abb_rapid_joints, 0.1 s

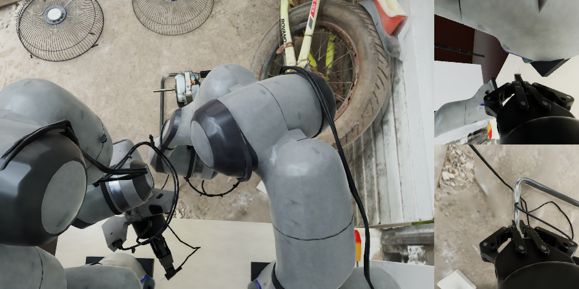R joints 17 52 16 -130 33 187 59, 388 50 17, -2 17 -98, 91 41 6, 17. L joints 7 15 -19 -170 -35 125 74, 35 79 218, -80 -36 -48, 34 40 -85, 4. Camera 101 -35 1141, 27 1 -96, 4 -100 0
T_ROB_R: MoveAbsJ [17.4,52.4,15.9,-130.4,32.8,186.7,59.0], vmax, fine, tool0;
T_ROB_R: g_MoveTo 16.6;
T_ROB_L: MoveAbsJ [7.1,14.9,-19.4,-169.8,-34.8,125.2,73.8], vmax, fine, tool0;
T_ROB_L: g_MoveTo 3.6;

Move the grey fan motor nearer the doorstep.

T_ROB_R: MoveAbsJ [16.7,54.0,16.7,-129.7,32.8,187.7,59.0], vmax, fine, tool0;
T_ROB_R: g_MoveTo 0.5;
T_ROB_L: MoveAbsJ [6.6,17.8,-18.6,-168.9,-34.9,125.3,73.7], vmax, fine, tool0;
T_ROB_L: g_MoveTo 0.5;
